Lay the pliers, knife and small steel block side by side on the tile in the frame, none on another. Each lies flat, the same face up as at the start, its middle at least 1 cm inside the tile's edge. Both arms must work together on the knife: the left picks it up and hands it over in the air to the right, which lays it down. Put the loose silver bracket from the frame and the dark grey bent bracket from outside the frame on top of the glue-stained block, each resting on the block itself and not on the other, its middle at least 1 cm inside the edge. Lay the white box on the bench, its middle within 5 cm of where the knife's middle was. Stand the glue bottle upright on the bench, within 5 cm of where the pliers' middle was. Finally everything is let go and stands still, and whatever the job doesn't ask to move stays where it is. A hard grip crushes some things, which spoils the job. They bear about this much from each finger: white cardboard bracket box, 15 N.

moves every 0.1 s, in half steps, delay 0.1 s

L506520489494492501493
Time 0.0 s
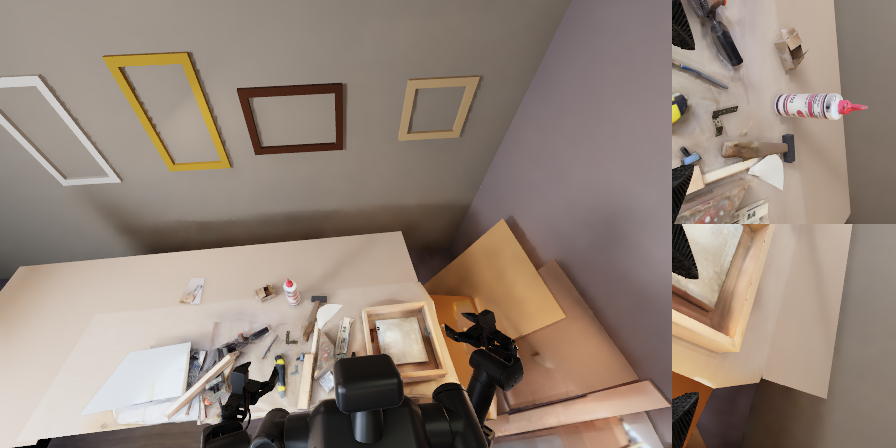C549 R611787366460557571588504547095e590778259 L425788324515558580598498483095e445747194

L512542480488482500493
L525556474486480498486e514468478
L527560472488480498488e504462476
L525552472488488498492
L523554473488488498488
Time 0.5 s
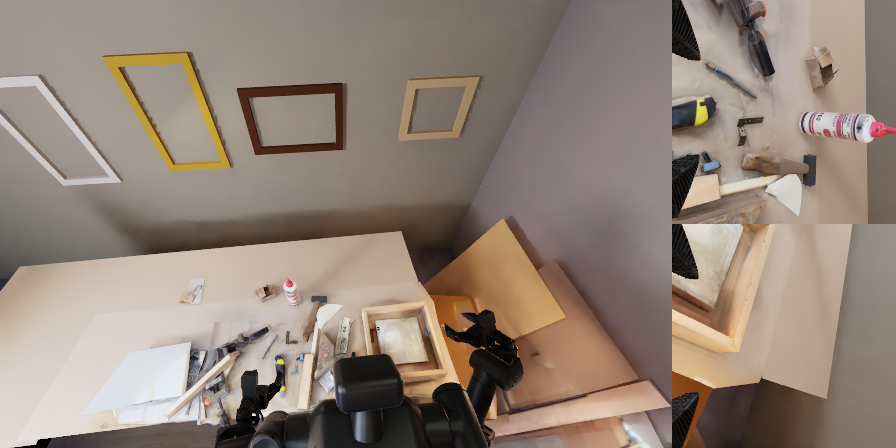C549 R611787366460557571588504547095e590778259 L427799319502565576600498499081e448743191

L518562475486482500491e497490495
L524560476487482496493e487490496
L522556477490488498489
L517552481492490499491
L517544483492490497494
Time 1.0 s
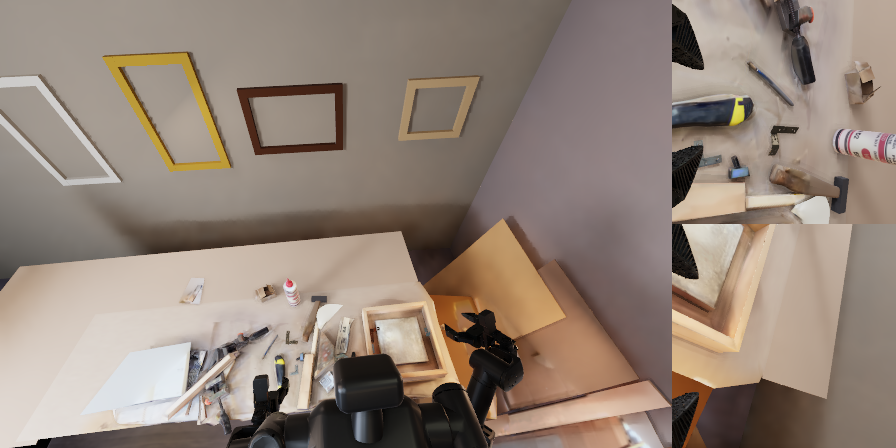C549 R611787366460557571588504547095e590778259 L430811314492571570599499513069e449741190

L510534489494492499500e473498504
L507526493496494499500e457492503
L508522491496498499500
L508520491496498499500
L505516495496496499500e469496503
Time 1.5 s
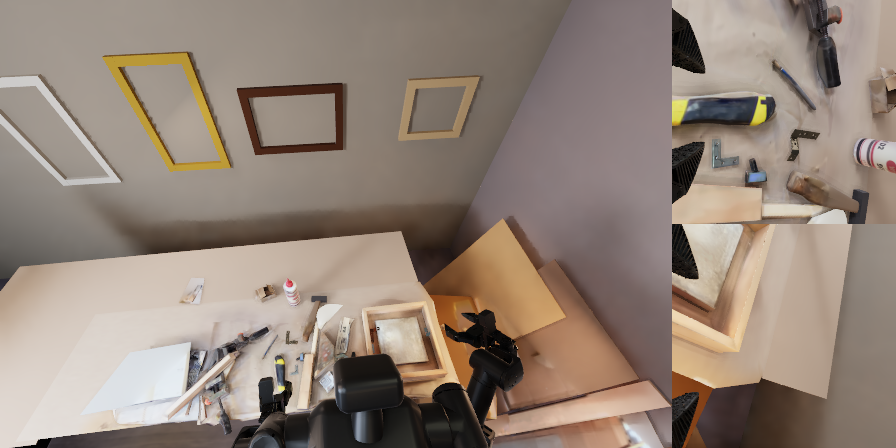C549 R611787366460557571588504547095e590778259 L432820311488575565598499520063e445741191

L503514496e459492505
L503512496
L503514492496498499500
L503512494e471496505
L504510499e461492506
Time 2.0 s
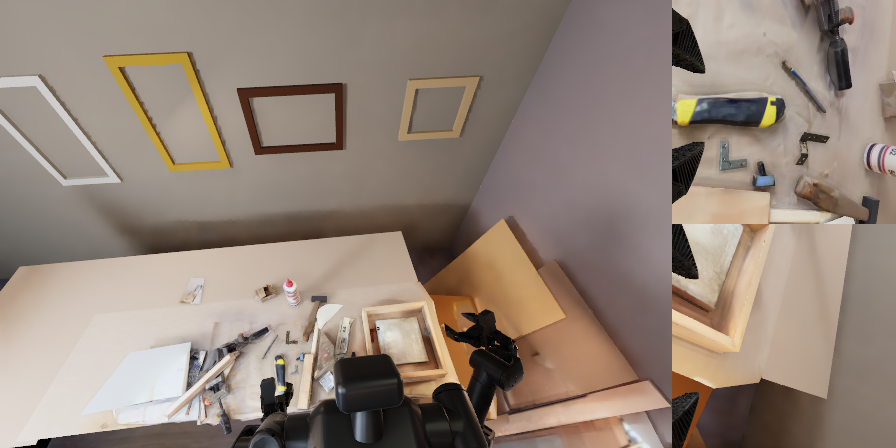C549 R611787366460557571588504547095e590778259 L433823310486576563597499522063e440741192

L503508494
L503504494
hold
hold
hold
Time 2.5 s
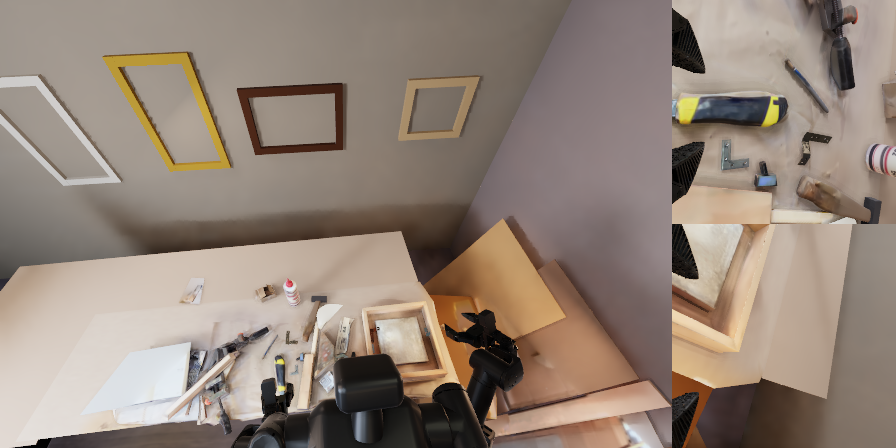C549 R611787366460557571588504547095e590778259 L433824310486576563597500522063e435740193

L498516512
L494532525
L493534531
L493526527e477530527
L496522522e476520522
L497516516
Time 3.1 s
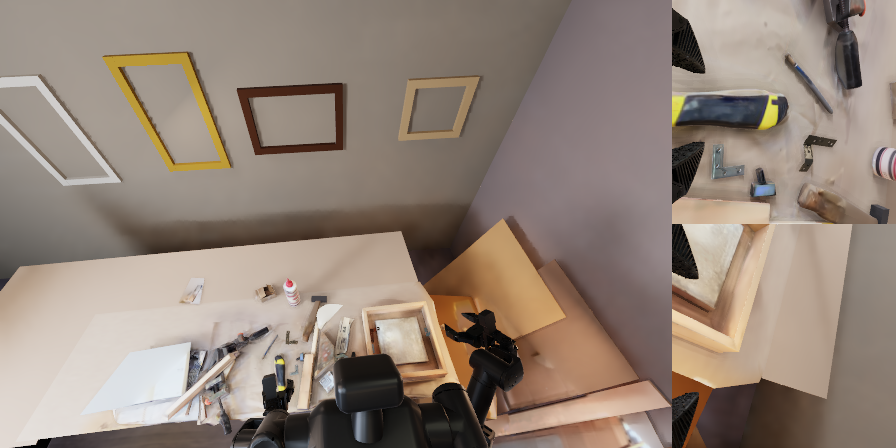C549 R611787366460557571588504547095e590778259 L432831315486577563597499522063e433746197

L498512512
L498510512
L498510512
L498508510
L498508510
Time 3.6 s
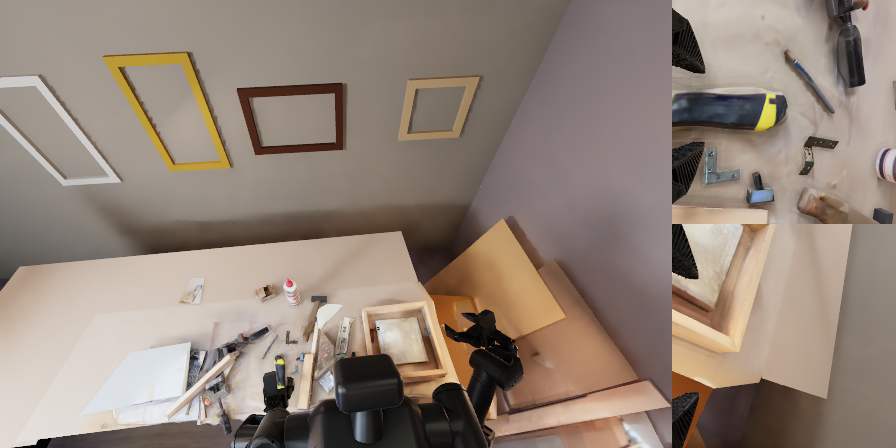C549 R611787366460557571588504547095e590778259 L431834317486577563597499522063e431749200

L498508510
L499508508e488506510
L499504506e487502508
L499502504
hold
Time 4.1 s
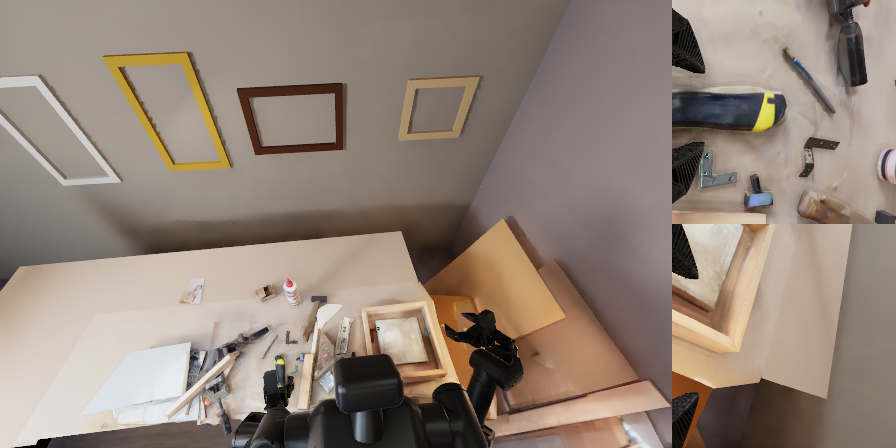C549 R611787366460557571588504547095e590778259 L431836319486577563598499522063e430751202

hold
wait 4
L500500500500500500460
L500500500500500500460
L500500500500500500460
L500500500500500500460
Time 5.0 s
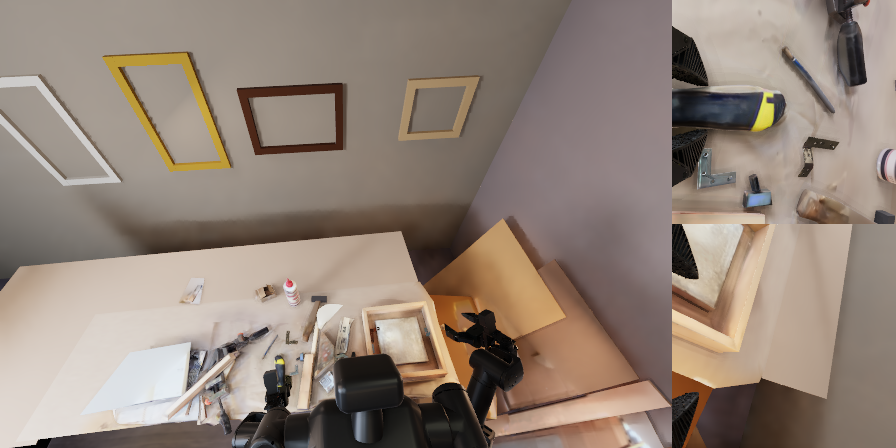C549 R611787366460557571588504547095e590778259 L431836319486576563598499522041e430751202

L500500500500500500460
L500500500500500500460
L502474500
L504446501
L514432511502508502490
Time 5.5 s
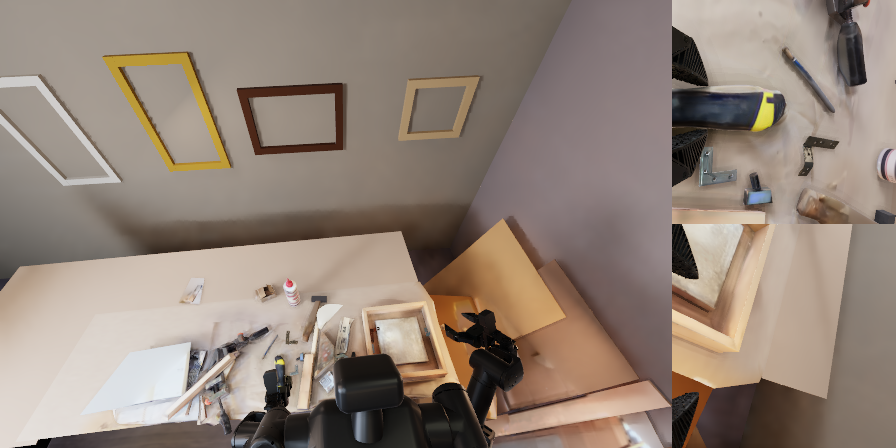C549 R611787366460557571588504547095e590778259 L432833319486577562597499522041e429750202

L528436513502516502490
L545448520502528500490
L555458523502536500490
L534476516502522500490
L537476518502520500490
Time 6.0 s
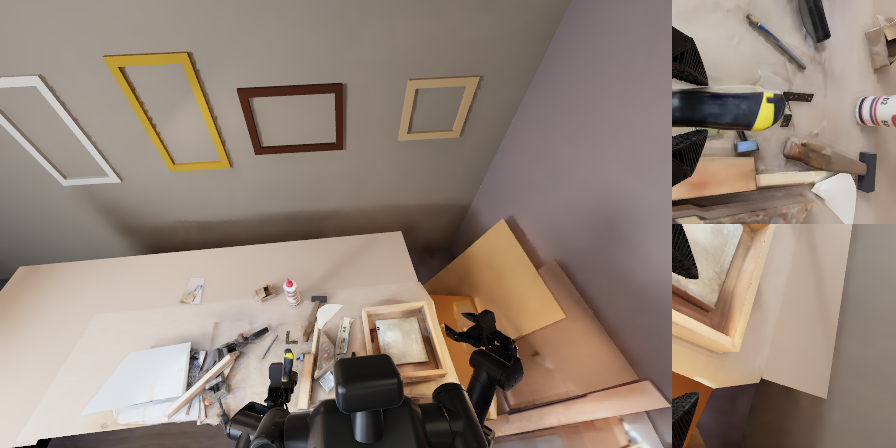C549 R611787366460557571588504547095e590778259 L441821322499577564600500503041e421748205

L555474521500530500490
L543474521502524500490
L541476521504524501490
L559476522502532500490
L544480517502522500490
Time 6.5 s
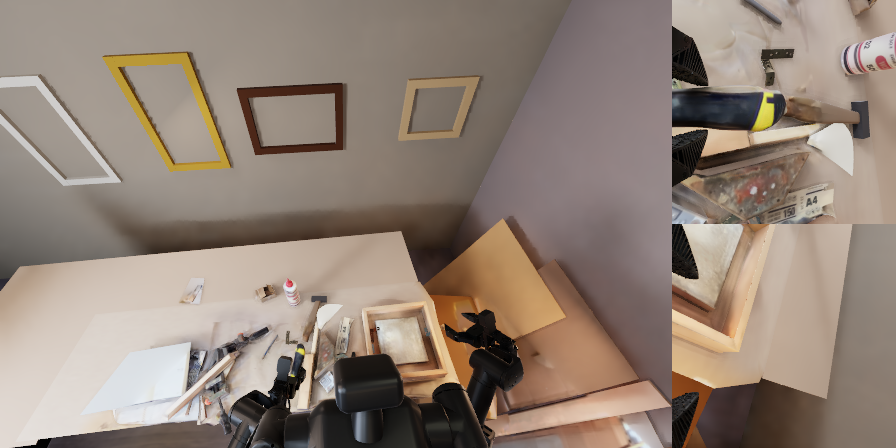C549 R611787366460557571588504547095e590778259 L451817325511577563599500483041e413749211

L543478521502524498490e461504552
L561480520500534498490e449504573
L535484520504522503490
L537484520502522500490
L560484520500532500490
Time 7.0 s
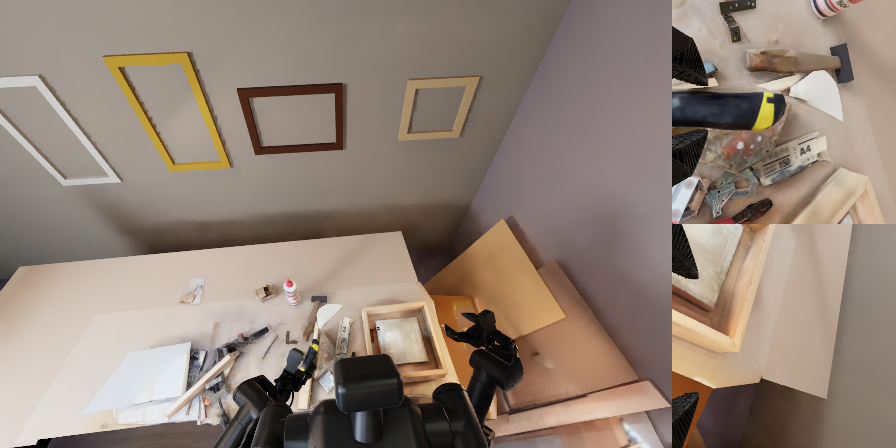C549 R611787366460557571588504547095e590778259 L464813329527577558591499458041e403751227

L537484522504522501490
L541482521504522501490
L557484522500532500490
L541482521502522498490
L536482524504522501490
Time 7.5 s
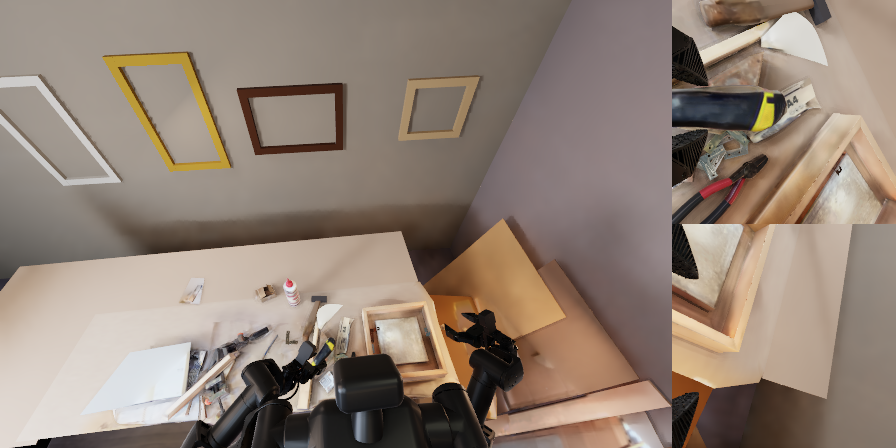C549 R611787366460557571588504547095e590778259 L477810333540577549578499438041e399754244

L558484520500532500490
L539484523504520501490
L540482525504522501490e495496566
L560486520500534500490e502494587
L537486522504522501490
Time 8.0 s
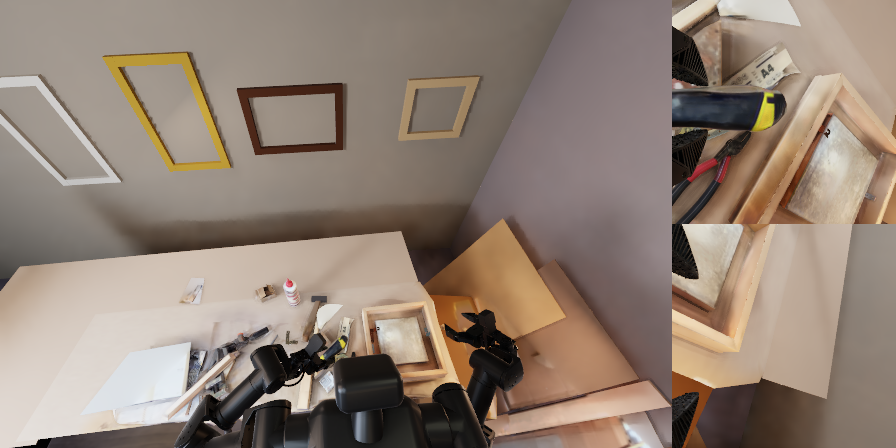C549 R611787366460557571588504547095e590778259 L489807337551577538562499421041e399755260

L541486523504520499490
L560488518500532498490
L569482526502538500490
L568482528502536500490
L543486519502522498490
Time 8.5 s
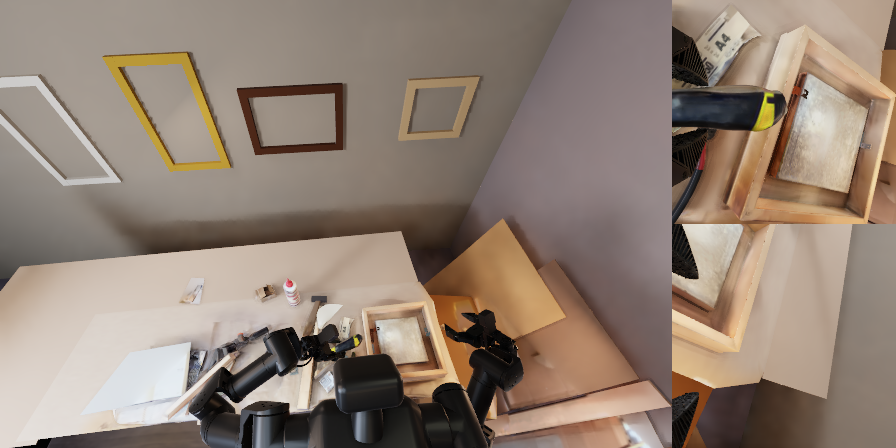C549 R611787366460557571588504547095e590778259 L502805341559577523538499408041e402754279

L536490518502518498490
L538494514502522500490
L540490515502522500490
L529492511500516500490
L525494510502512500490
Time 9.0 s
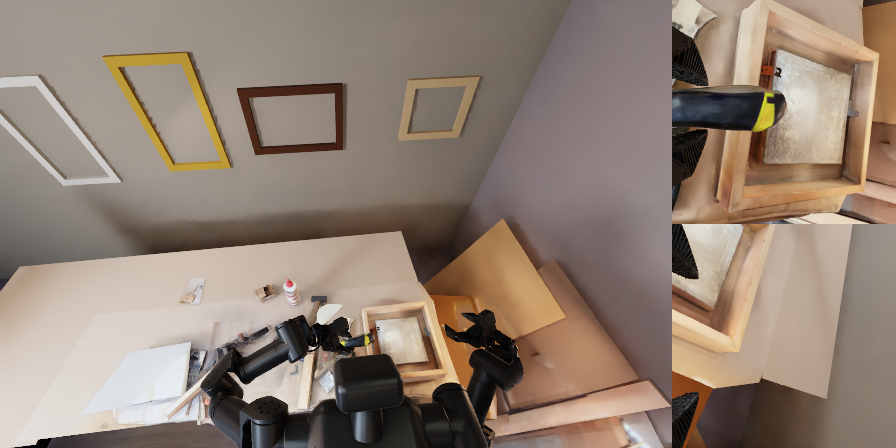C549 R611787366460557571588504547095e590778259 L511803345563577512520499402041e406751292

L523496508502510500490
L521496506500510498490
L517496507500508498490
L513496506500506500490
L514494502500506500490
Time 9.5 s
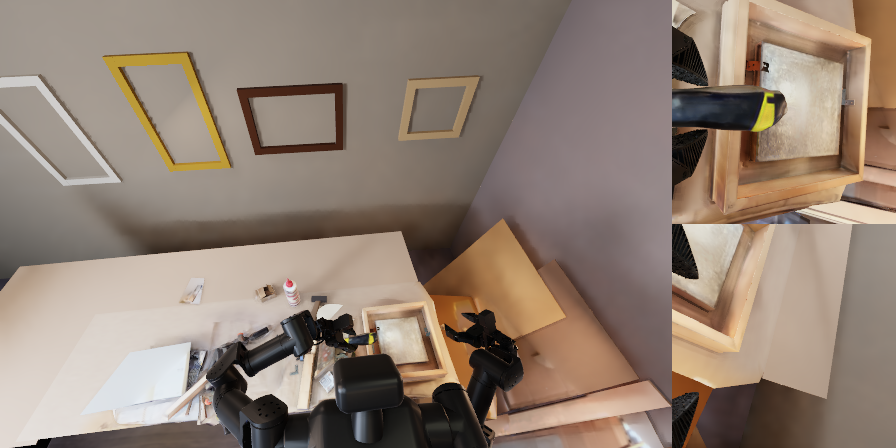C549 R611787366460557571588504547095e590778259 L516803347564577507512499401041e409750297

L513494504502506498490
L515496505502506498490
L512498502
L508496499
L504496501
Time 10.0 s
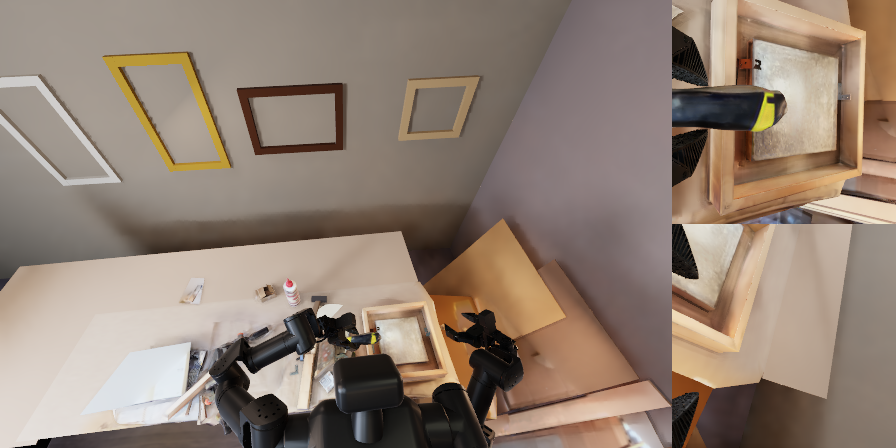C549 R611787366460557571588504547095e590778260 L518802347564577505508500400041e410749299

L504498501
L504498499
L504496499
L502498498
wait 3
R491496507500496500500e504500503
R466484521503488496500e512496512
R431468539507474493500e525494522
R394454551510462489500e539488535
R368452549508452487500e549482545
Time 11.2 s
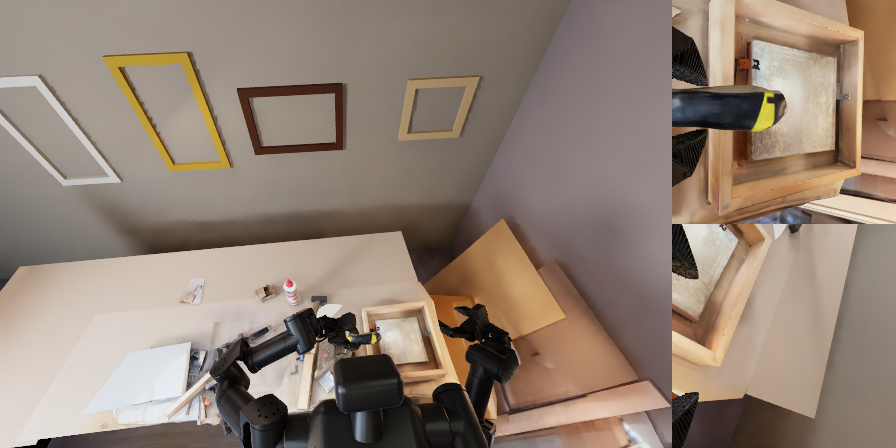C549 R601783371453557567582500558095e594776263 L518802347564576505508500400041e410749299

R348456533507444483500e556476552
R340468512505440481500e558470552
R338488487502438478500e560464553
R352510463496440477500e560458551
R372528440492444476500e559454546
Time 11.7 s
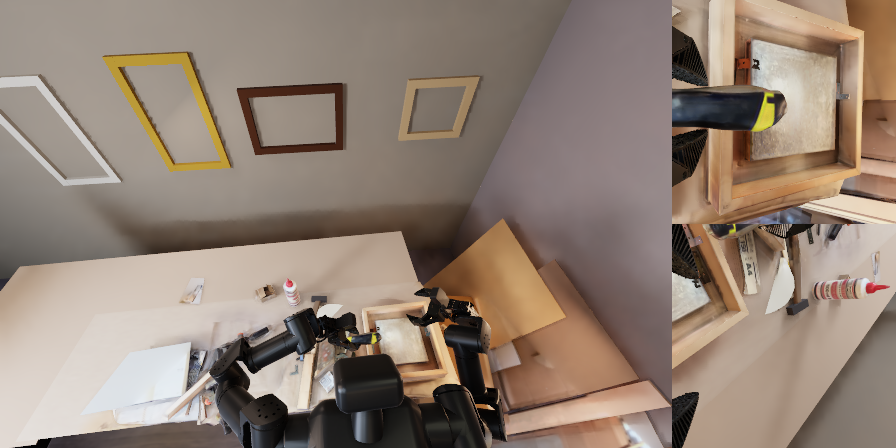C549 R562776374433564539542489590095e607770274 L518802347564576505508500400041e410749299

R401544425490448474500e554452539
R429554415486454475500e549454533
R453556417486462477500e542456527
R476550427487470482500e533462520
R489540441488478486500e526470513
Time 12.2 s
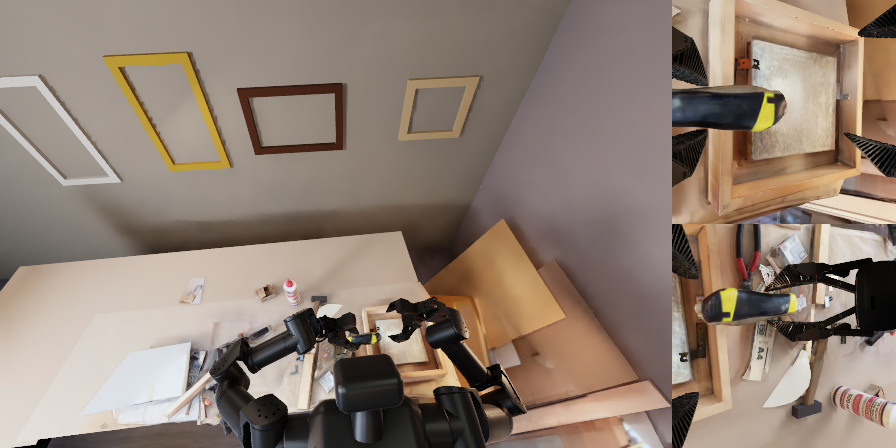C549 R541788354438579504501496600095e619759283 L518802347564576505508500400041e410749299

R498524465493488491500e515482509
R500508488499496496500e506492503
hold
hold
hold
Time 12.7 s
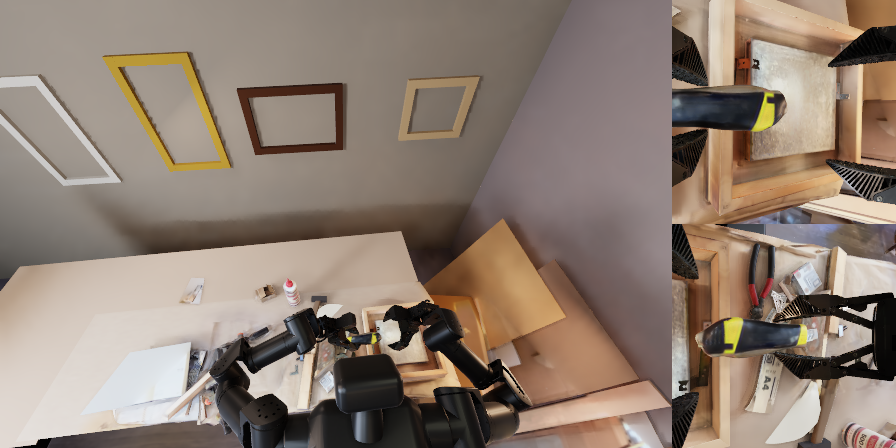C549 R540792348443582496493500600095e622756284 L518802347564576505508500400041e410749299

hold
R494508499500500500486
R488516500500500500486
R486518498500498500489
R488514500500498500494
R490514500
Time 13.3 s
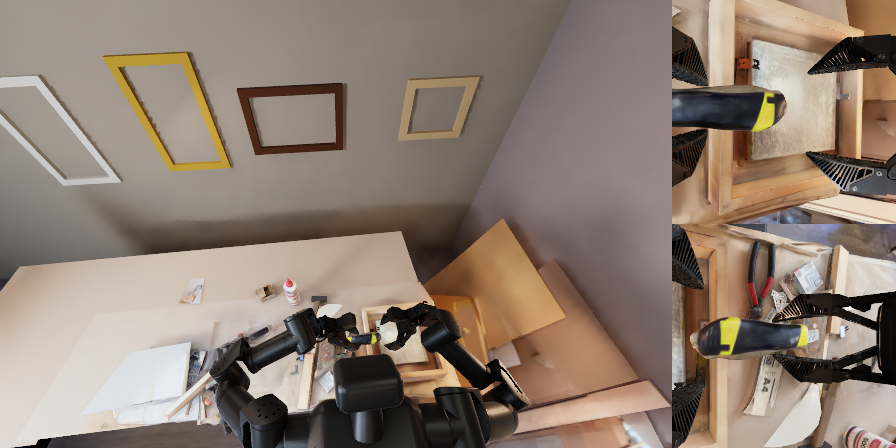C549 R538795348443582496492500600082e621757284 L518802347564576505508500400041e410749299

R490512500
R490510500
R492510501500500500487
R492510501500500500487
R492508499500500502490
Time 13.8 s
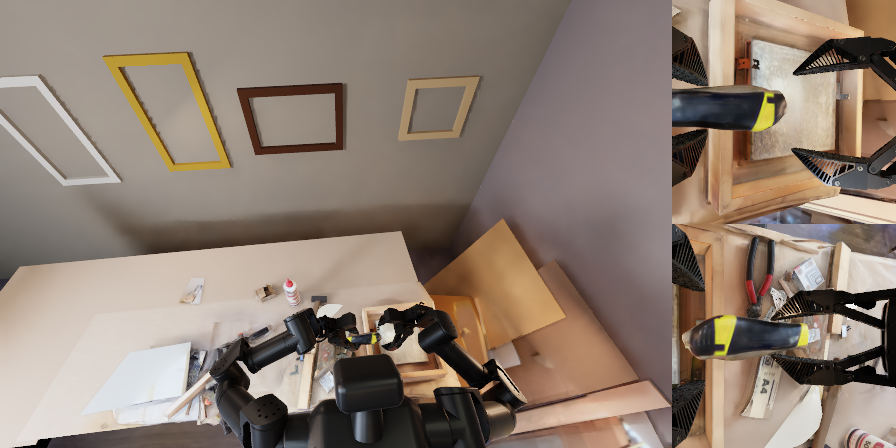C549 R536798348443582496492500600076e620758285 L518802347564576505508500400041e410749299

R492508501
R494508499
R494508499
R494508499
R494510499
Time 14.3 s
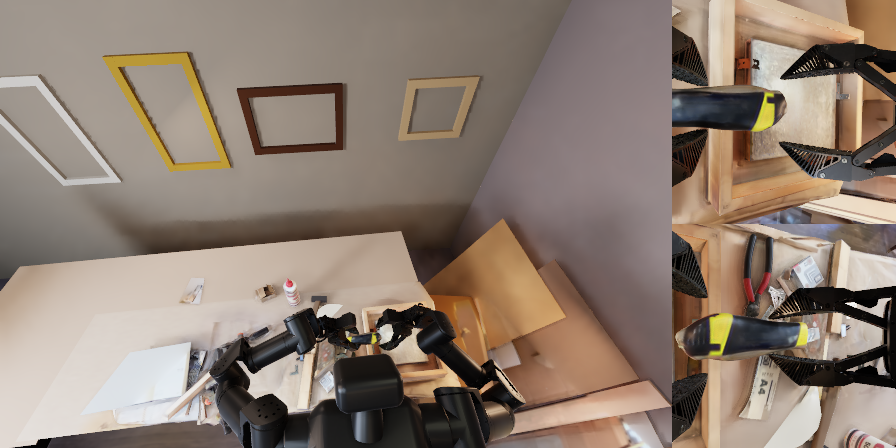C549 R535800348443582496492500600069e619759285 L518802347564576505508500400041e410749299

R494508499
R492508499
R492508499
R494508499
R496508501
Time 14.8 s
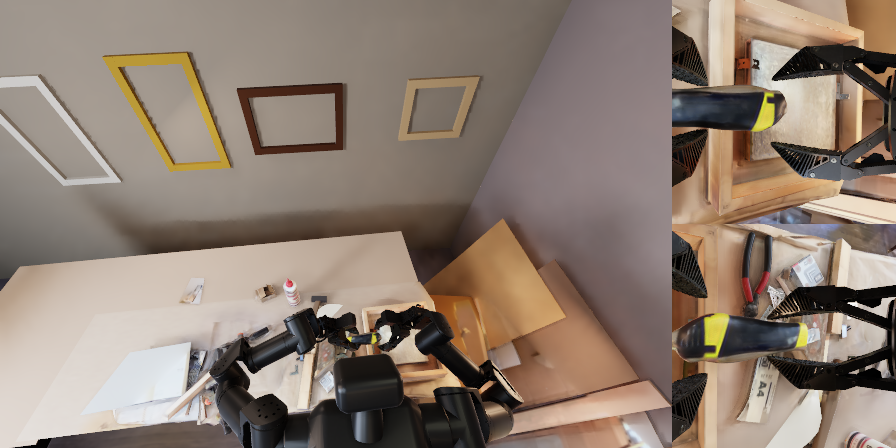C549 R533801348443582496492500600069e619759284 L518802347564576505508500400041e410749299

R496504501500498500460
R498502500500498500460
R498500500500500500460
R498500500498500500460
R498500500498500500460
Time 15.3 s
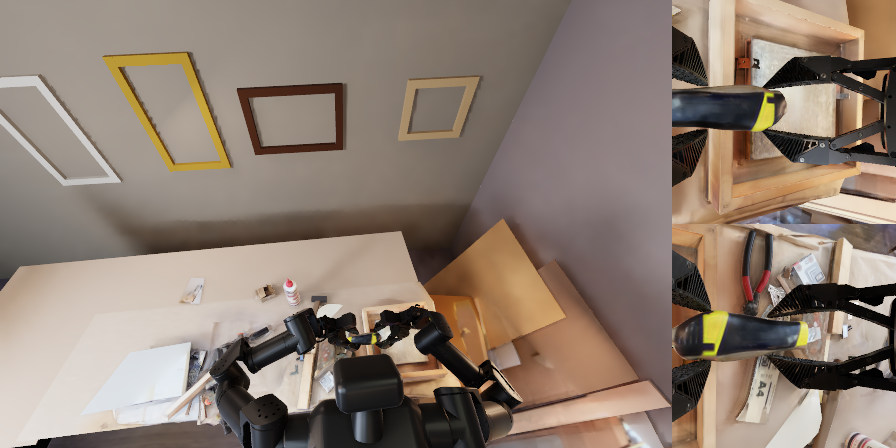C549 R533802348443582495492500600046e618760285 L518802347564576505508500400041e410749299

R498500500500500500460
hold
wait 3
L502500500500502500518
L502500500500502500518
L500500500500500500516
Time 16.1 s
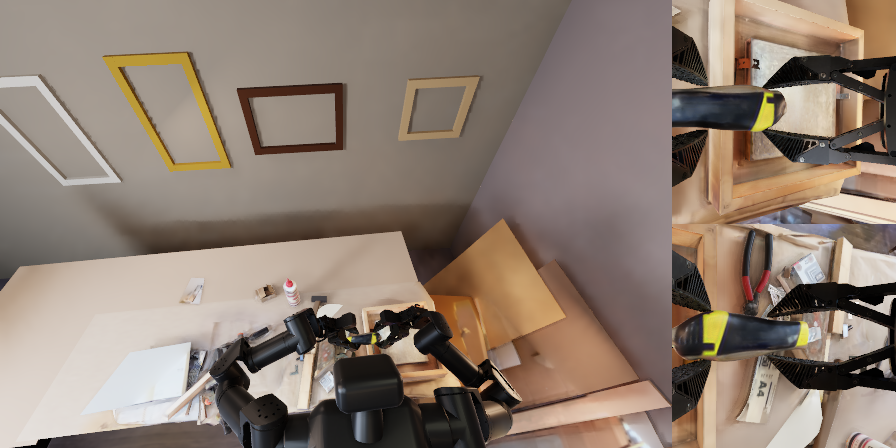C549 R533802348443582495492500600046e618760285 L518802347564576505508500400047e410749299

L498502500498500502507
hold
hold
hold
hold
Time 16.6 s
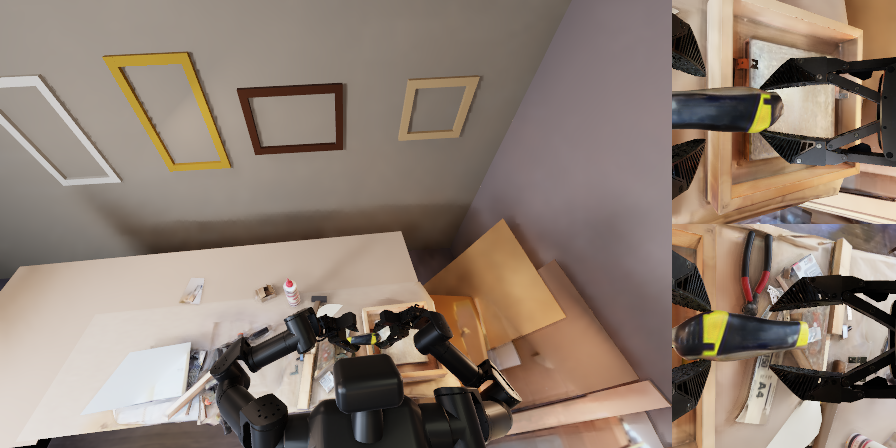C549 R533802348443582495492500600046e618760285 L518802347564577505507500400058e410749300

L486476498
L476452498
L461438502502496502500
L452440498499494506500
L442456492495484515500
L435470487494476523500
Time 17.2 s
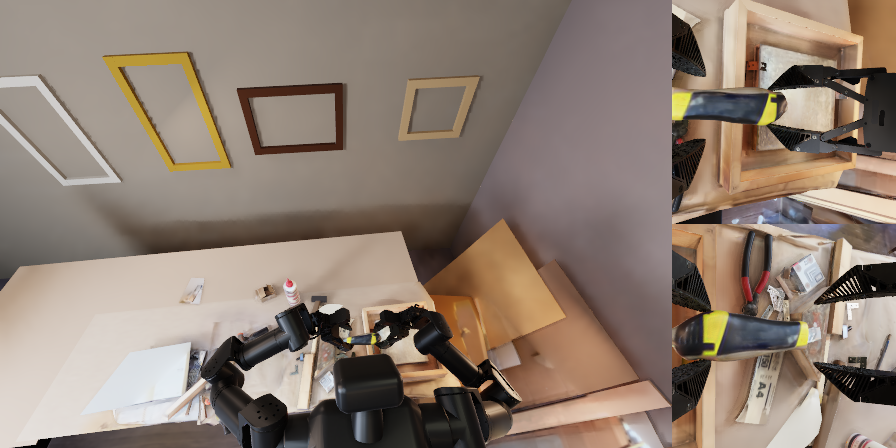C549 R533802348443582495492500600046e618760285 L509792345560580505512497401058e406744300

L469478491498488512500
L474496486496488512500
L455514468490478523500
L448520469491474527500
L441532462488470533500e488430533
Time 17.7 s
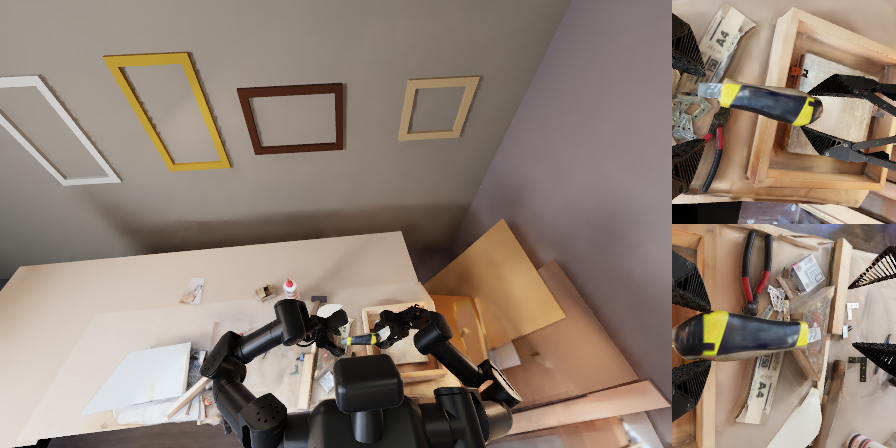C549 R533802348443582495492500600046e618760285 L500791340547588508527494404058e407740304

L453526468489476527500e488438524
L449534465489472529500e488436520
L449544463489470531500
L468532474493484519500
L478534474493488517500
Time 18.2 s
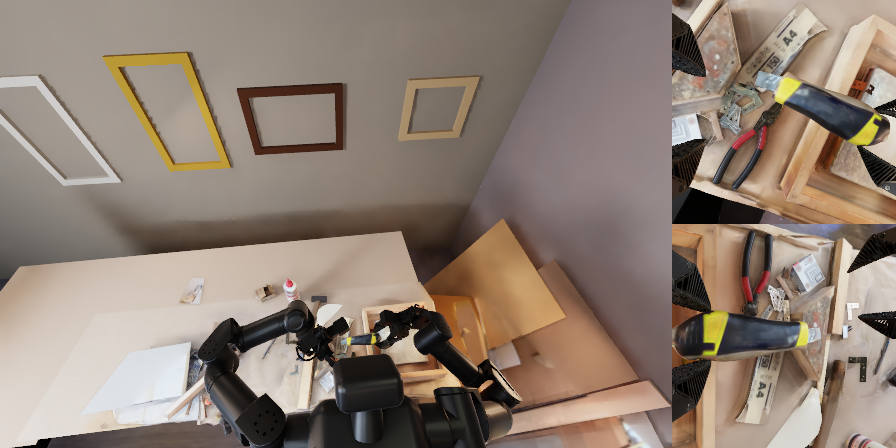C549 R533802348443582495492500600045e618760285 L490799330526596507548494412058e406728309

L476542463492482521500e506486511
L483536467493488515500e505490507
L489536468494492511500
L494542464494488511500
L493546458492490511500
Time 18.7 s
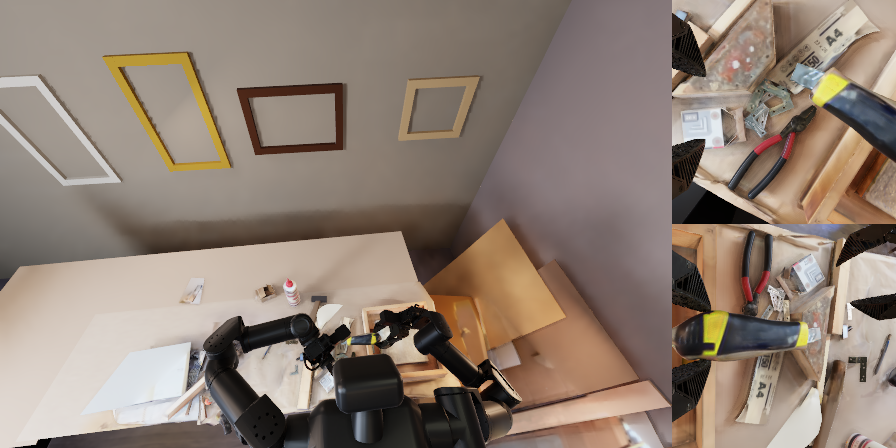C549 R533802348443582495492500600045e618760285 L486808324511599505560497420058e407727311

L496538463494494509500
L498524475497496506500
L500520478495496505500
L499518484497496506500
L501518484497496504500
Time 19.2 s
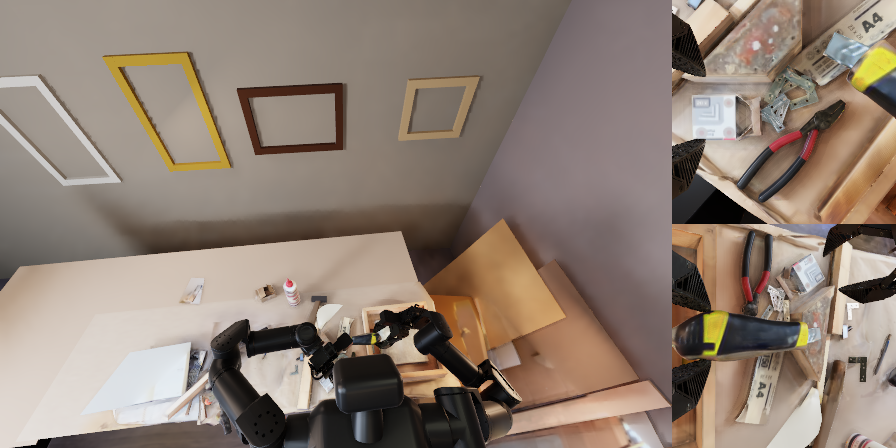C549 R533802348443582495492500600045e618760285 L485816317504600502565499424058e409731311

L500516488
L500512490498498502500e505492507
L500510490497498504500e506488511
L499508496
L501508492500498502500
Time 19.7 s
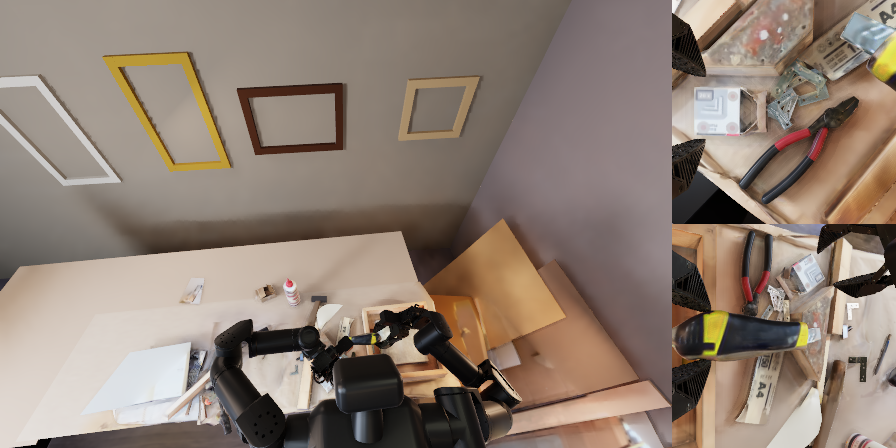C549 R533802348443582495492500600045e618760285 L484819315501600500566499425058e410731312

L501508494
L501506492
L501502496e503490507
Le503488509
hold
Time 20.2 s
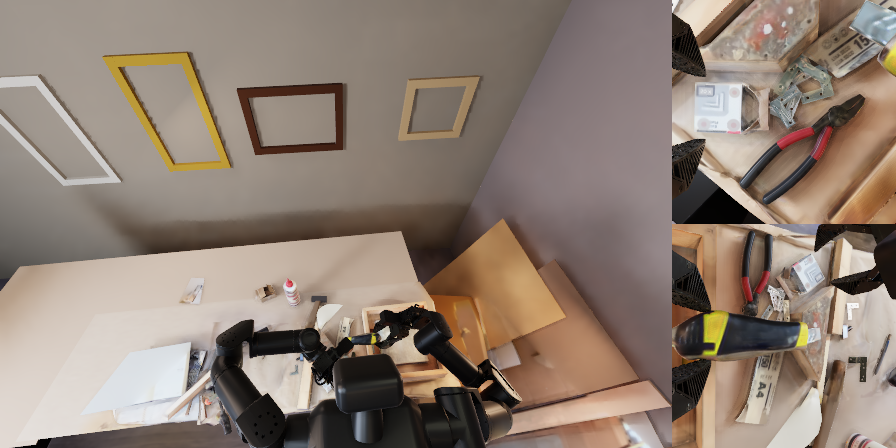C549 R533802348443582495492500600045e618760285 L484821314501600500568499426058e410731312

hold
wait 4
R512506502e505498495
R540520505498500498490e517490483
R578538507495502495490e531478471
R610548508495504495490e543466461
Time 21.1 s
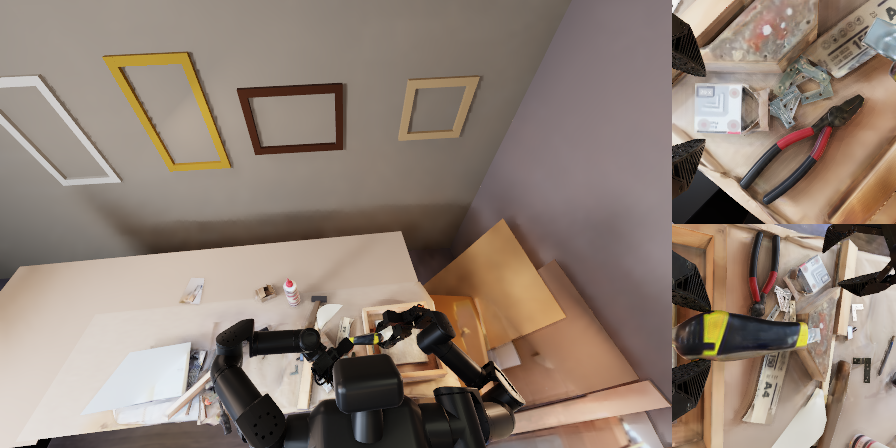C549 R537804349443582494490500600045e621758283 L484820314501600500567500426058e410730312

R633546508495506495490e550456456
R643538504497504493490e550448458
R639526505501504494490e547446463
R623514504e539448470
R597504502501502496490e530458481
